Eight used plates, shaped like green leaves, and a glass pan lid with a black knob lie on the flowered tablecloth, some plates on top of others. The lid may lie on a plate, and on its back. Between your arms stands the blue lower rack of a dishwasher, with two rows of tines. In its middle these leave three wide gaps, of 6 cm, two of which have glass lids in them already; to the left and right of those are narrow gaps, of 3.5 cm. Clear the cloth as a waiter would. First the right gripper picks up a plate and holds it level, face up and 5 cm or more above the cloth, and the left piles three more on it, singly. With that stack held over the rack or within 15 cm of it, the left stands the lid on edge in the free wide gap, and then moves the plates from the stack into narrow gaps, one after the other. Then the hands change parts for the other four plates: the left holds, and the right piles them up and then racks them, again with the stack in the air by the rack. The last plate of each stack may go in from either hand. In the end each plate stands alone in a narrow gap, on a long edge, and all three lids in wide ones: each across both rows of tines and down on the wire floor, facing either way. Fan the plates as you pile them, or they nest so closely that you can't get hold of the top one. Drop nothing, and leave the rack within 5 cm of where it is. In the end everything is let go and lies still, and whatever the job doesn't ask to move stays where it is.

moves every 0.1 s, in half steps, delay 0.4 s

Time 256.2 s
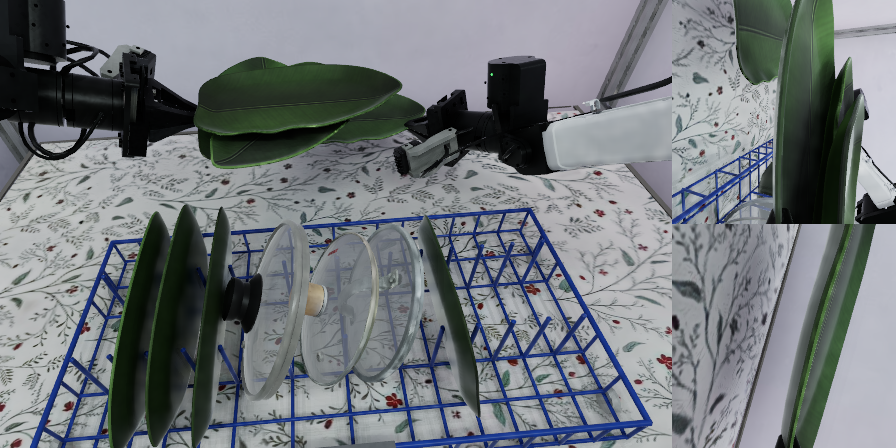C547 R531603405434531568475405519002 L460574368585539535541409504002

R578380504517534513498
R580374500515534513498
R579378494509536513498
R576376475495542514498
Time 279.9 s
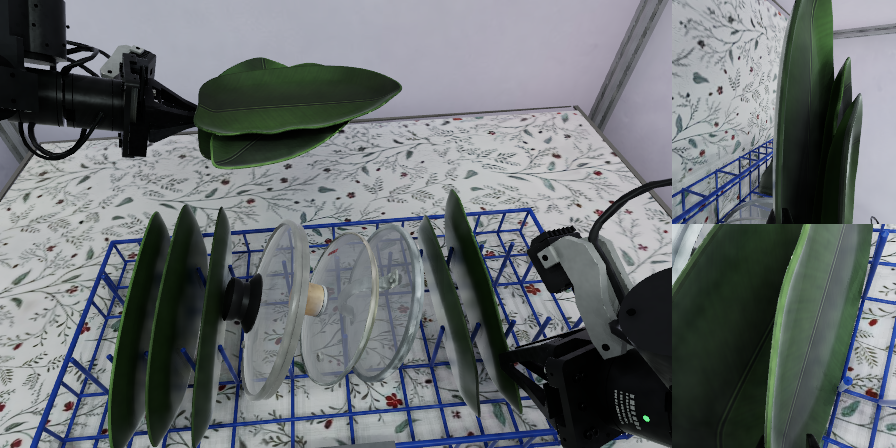C547 R540595296458571556589521539024 L460575368585540535541409504002

R483454543531472458500
R491472541531472456500
R493476538533470454500
R489470539535468458500
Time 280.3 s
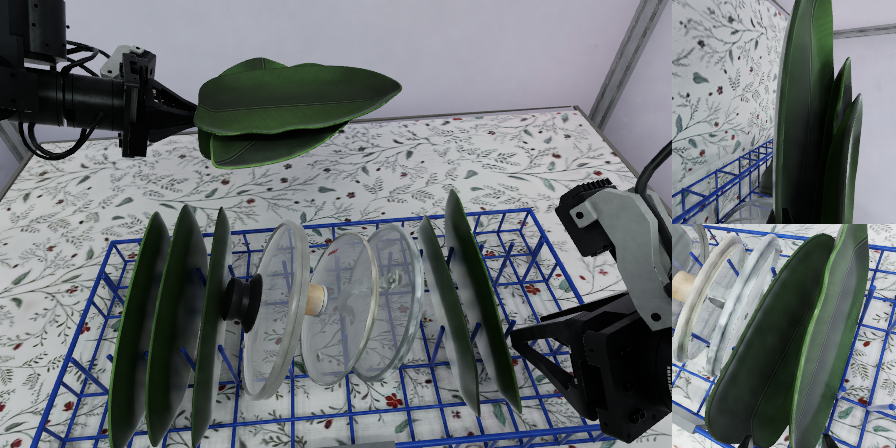C547 R538581297455568558587518546035 L460575368585540535541409504002

R485466541535468460500
R485464543537468461500
R483462545537468461500
R483462545537468463500
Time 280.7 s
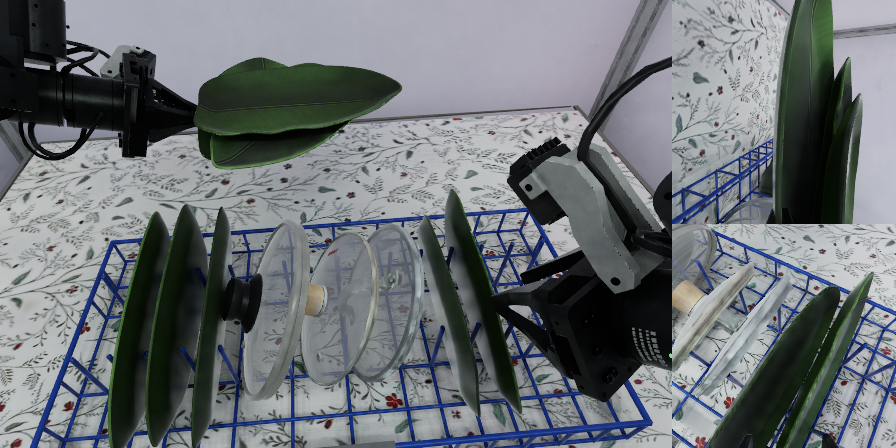C547 R535577304459566563580492560035 L460575368585540535541409504002

R481462545537468463500
R481462545537466463500
R477462544537466463500
R477462544537466465500
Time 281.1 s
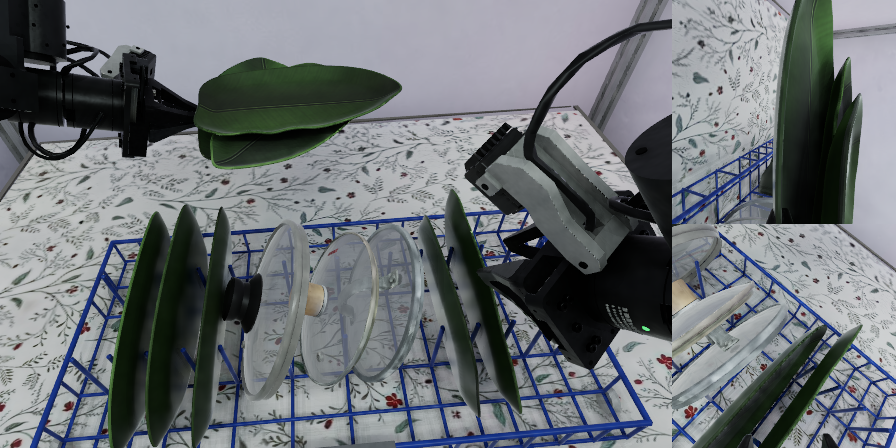C547 R533574309460563567568471567035 L460575368585540535541409504002

R475462542537464465500
R475462542535464464500
R473462542535462464500
R471464540535462466500
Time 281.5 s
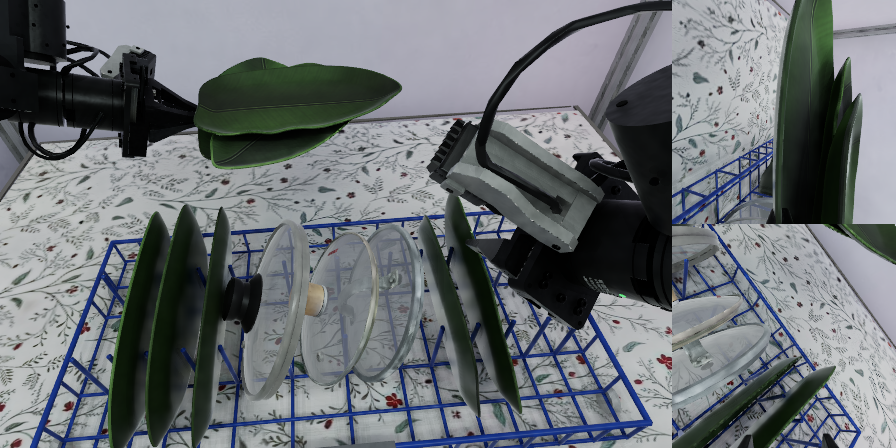C547 R531570316460558571551449570035 L460575368585540535541409504002

R471466540535462466500
R471470538535460466500
R471470540533460466500
R471470538533460466500
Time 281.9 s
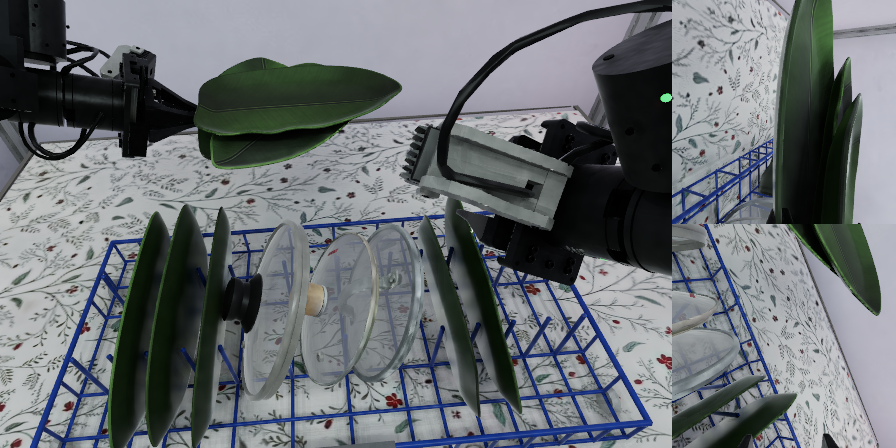C547 R529566323460553575530430565035 L460575368585540535541409504002

R471470538533460466500
R469472536533458466500
R469474538533458466500
R468470550532458468500
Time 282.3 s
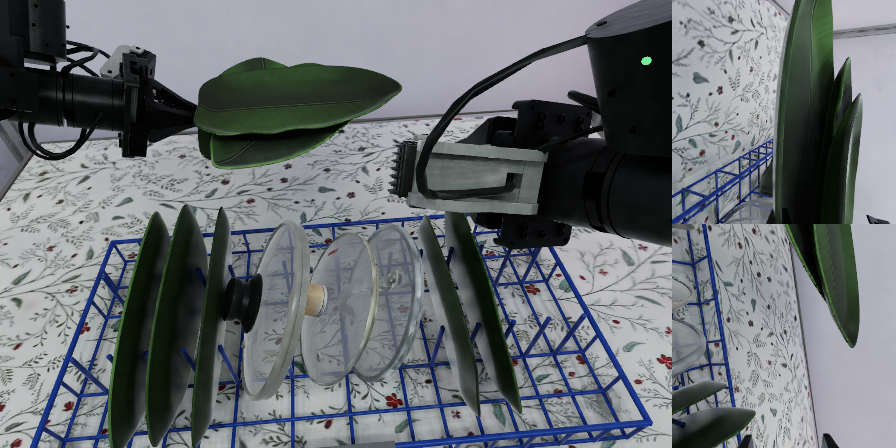C547 R527564330458548577504416554035 L460575368585540535541409504002

R468466556530462472500
R471466546524470480500
R467476538515478489500
R466488528506484496500
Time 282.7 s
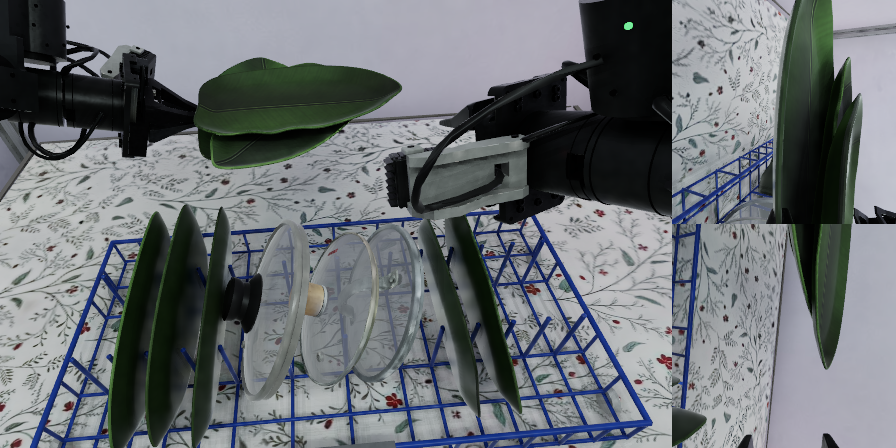C547 R526562336454545577483411542035 L460575368585540535541409504002

R468496530500488500500
R474500528498492502500
R478498523498494504500
R481494517498494506500
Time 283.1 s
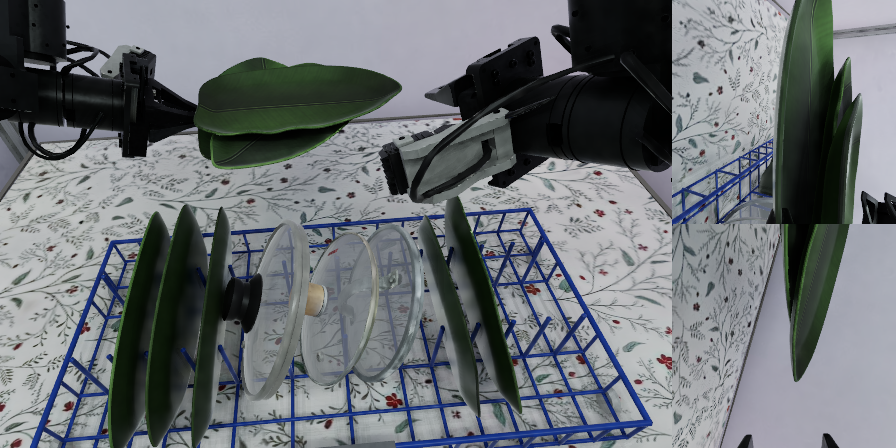C547 R524559344451542577469409530035 L460575368585540535541409504002

R479494515498494506500
R481492517498494506500
R481494517498496506500
R483494513498496506500
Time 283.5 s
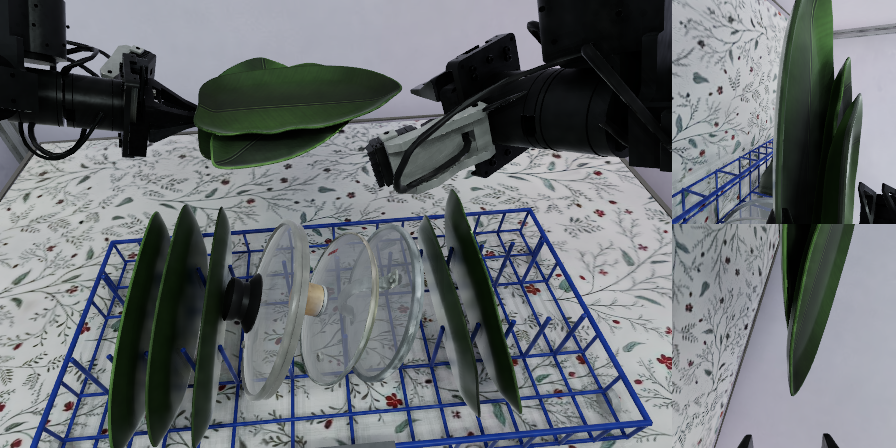C547 R522561349451542576468410529035 L460575368585540535541409504002

R483494507498494506500
R486492503498494504500
R488490501498494506500
R486488501498494504500
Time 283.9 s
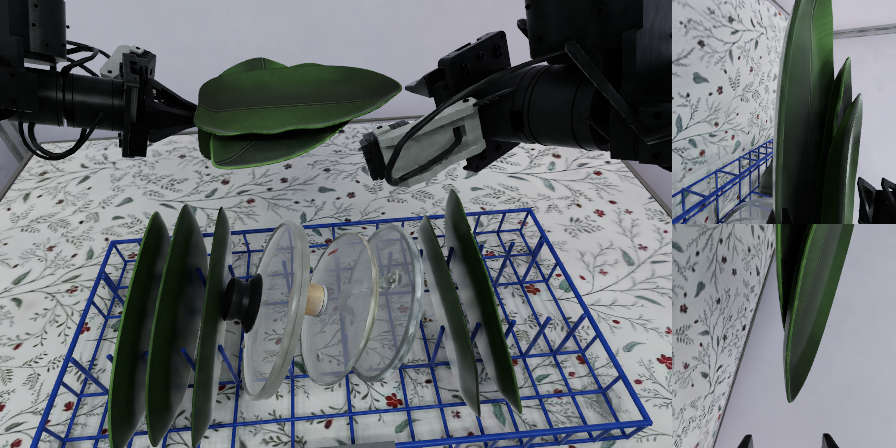C547 R521562352451542576468410529035 L460575368585540535541409504002

R488490499496494504500
R488494499496496504500
R494502496
R498512496
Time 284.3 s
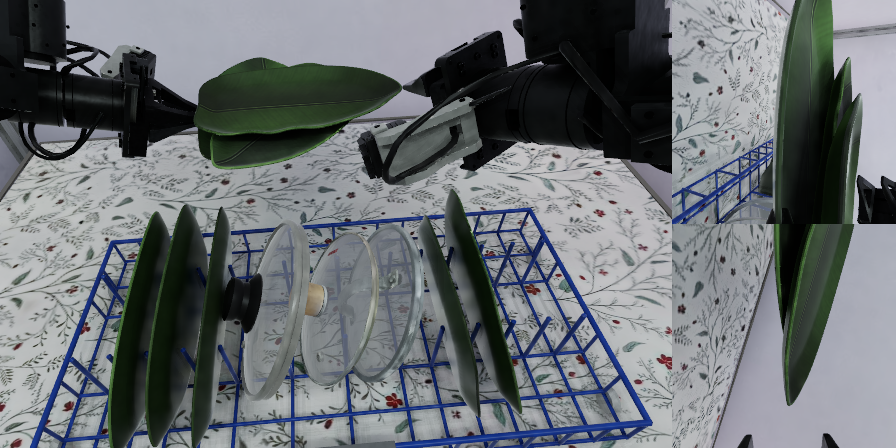C547 R520562352451542576468410529035 L460575368585540535541409504002

R502514496
R502510498
R502504498
hold
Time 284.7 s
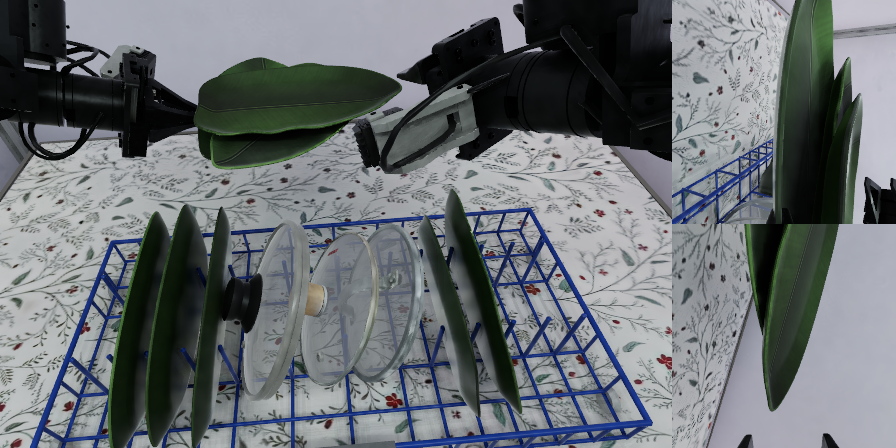C547 R519559353448540576470409527035 L460575368585540535541409504002

hold
hold
hold
R495502508502504500500
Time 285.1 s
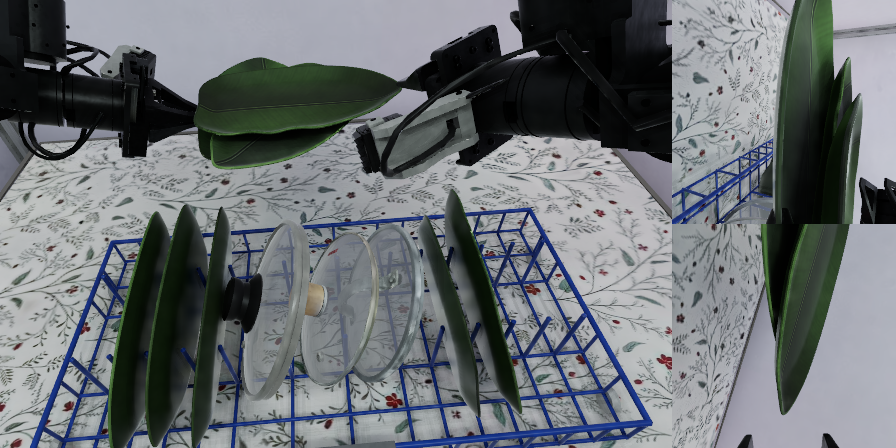C547 R519561352448542574469410530035 L460575368585540535541409504002

R491506513504508500500
R478514523502512500500
R470518530502514500500
R466512532504512502500
R464506527504506502500
R475496518506504504500
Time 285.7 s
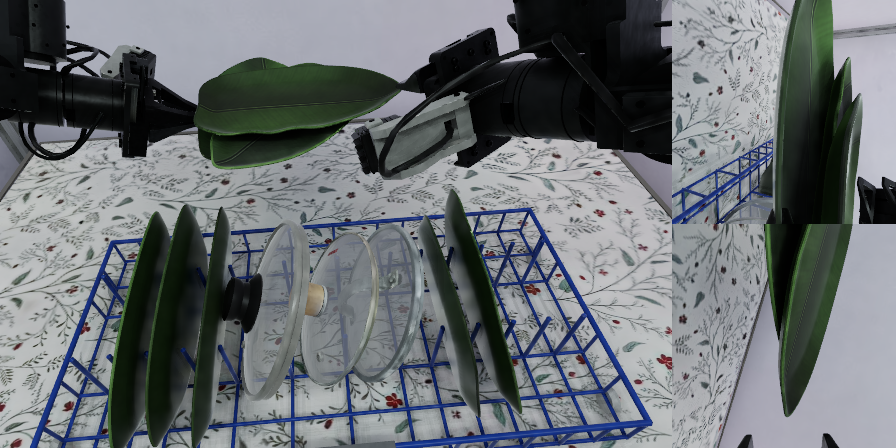C547 R518563353450544575469410532035 L460575368585540535541409504002

R483488511506500504500
R488484503506500504500
R490484501506500502500
R490484503506500502500
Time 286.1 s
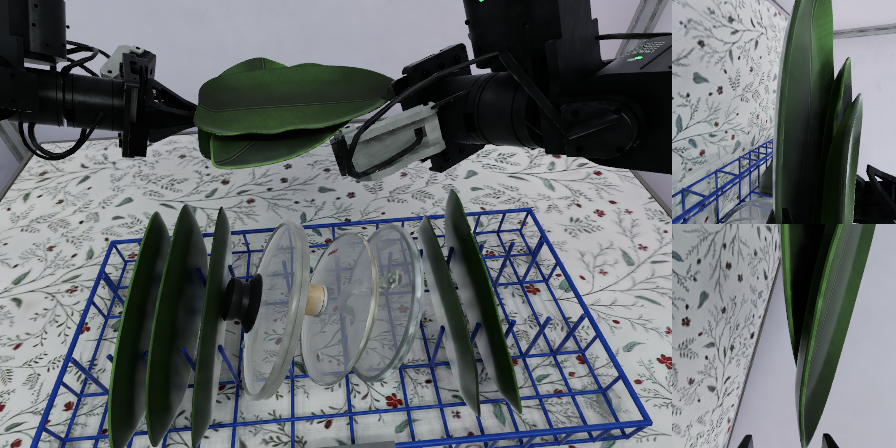C547 R514568358453546576470411535035 L460575368585540535541409504002

R490486503506500502500
R490490503
R492494501
R487502509
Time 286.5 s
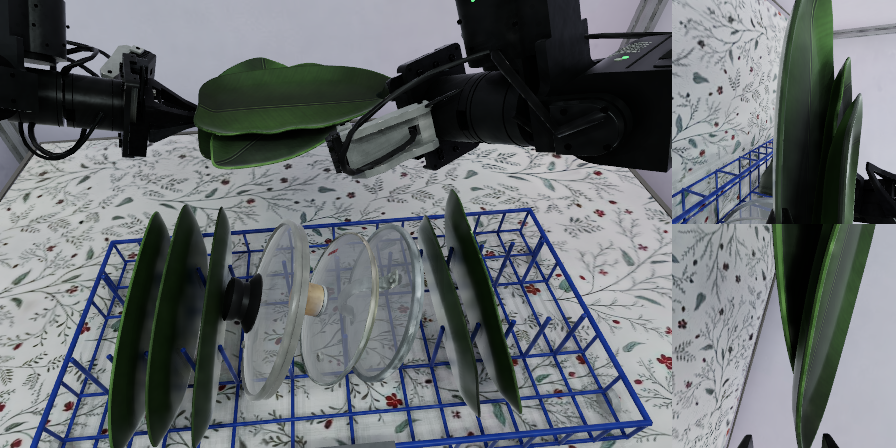C547 R514567358453545576470411535035 L460575368585540535541409504002

R482508521
R480514531
R480520533
R488514521500500500491
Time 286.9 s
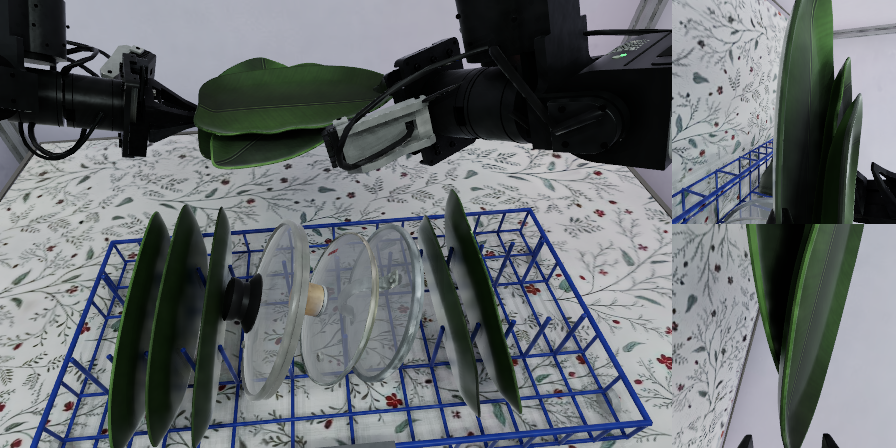C547 R513566359452543576471410533035 L460575368585540535541409504002

R495500512502500500491
R502492504502500500467
R502488504502500500473
R504490504502500500486
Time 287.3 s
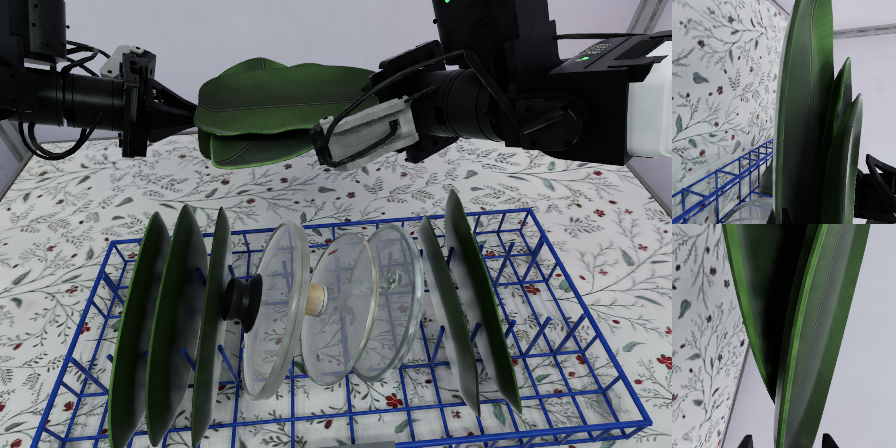C547 R510568363452544576471410533034 L460575368585540535541409504002

R504494502
R504492502
R502492500
R500494500
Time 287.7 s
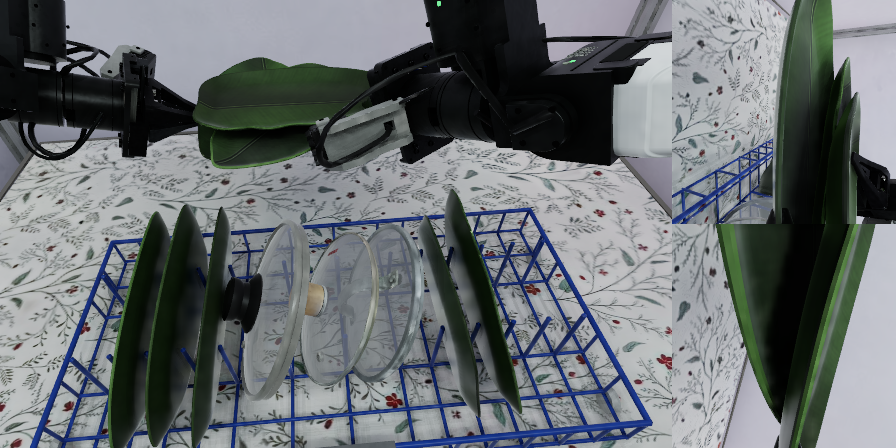C547 R509569364452544576471410533003 L460575368585539535541409504002

R500494500
R504482494500500498498
R511472489496500496498
R513452485
R515434485
R513438485
R511446487
R509452489506500504498
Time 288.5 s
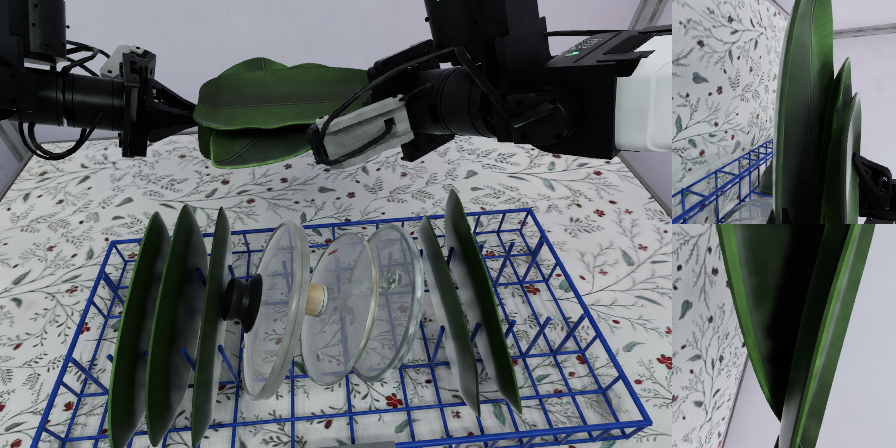C547 R509568363453545576470411534003 L460574368585539535541409504002

R509452491506500504498
R509452491506500504498 L498504500
R509452491508500507498
R507456492508500507498
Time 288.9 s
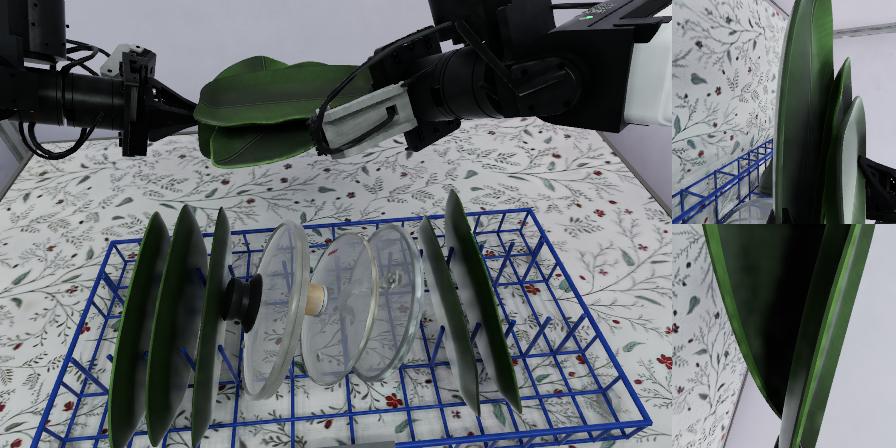C547 R510566363454549574467413537003 L460574368585539535540409503002

R504460496508500507498
R502476500506500504498
R498494502
R498506506
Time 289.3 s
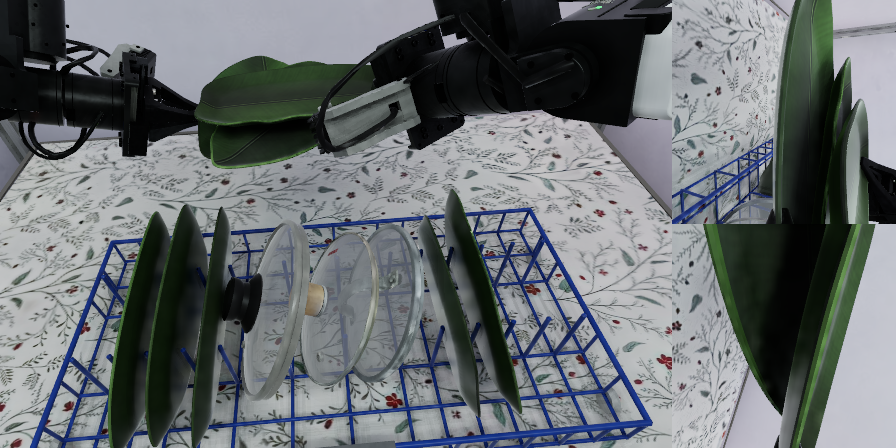C547 R511564362454550574466414537003 L460574368585539535540409503002

R498506506
R496506506
R498508506
R498508504
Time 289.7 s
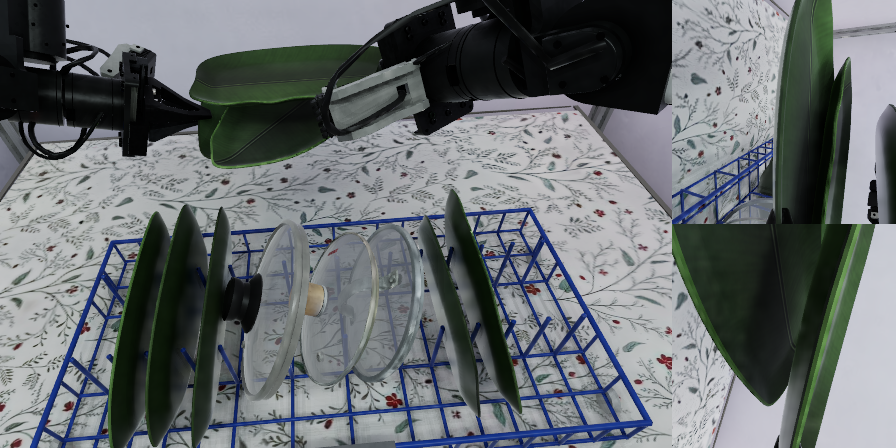C547 R511559361453547575468412535003 L460574368585539535540409503002

R498510504
R498512502
R500514502
R500514502
R511526493492504499498
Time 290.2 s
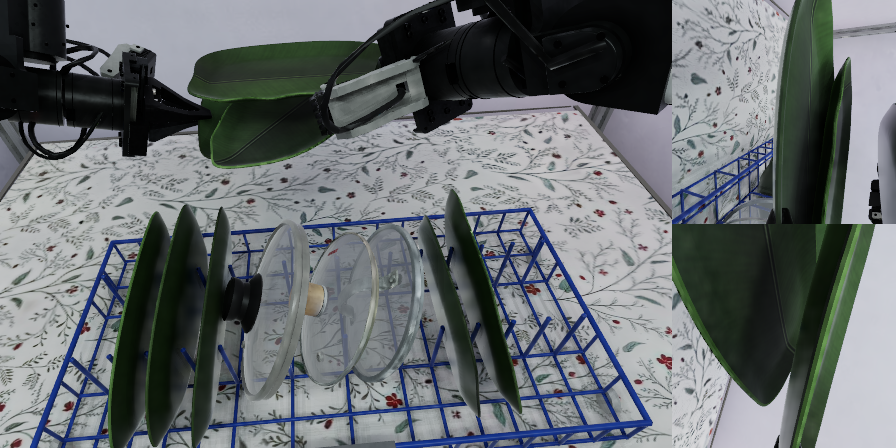C547 R511559361453545576469411534003 L460574368585539535540409503002

R521540481488508501498
R543540461479518509498
R562532440471528516498
R556500446477526518498
R552472446478530524498
R548480445472532526498
